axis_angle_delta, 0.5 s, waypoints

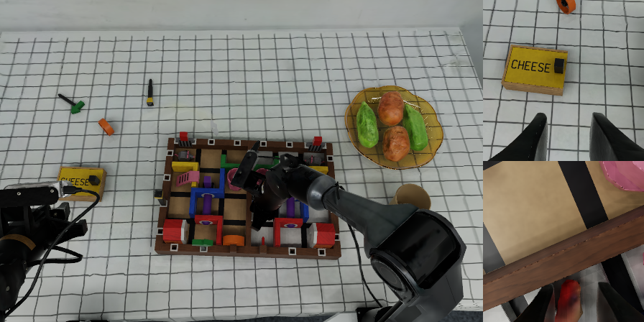R 264 -71 37, 7 15 -99, 89 -46 0, 24. L 206 300 234, 68 2 -74, 4 -100 0, 24. Camera 0 -2 866, 42 -3 -91, -4 -100 2

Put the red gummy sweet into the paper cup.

right position: -0.1 0.0 -0.1; rotation: -0.53 0.72 0.45 0.2; gripper: 0.0
left position: 0.0 0.0 0.0; rotation: -0.88 -0.04 0.47 0.1; gripper: 2.4
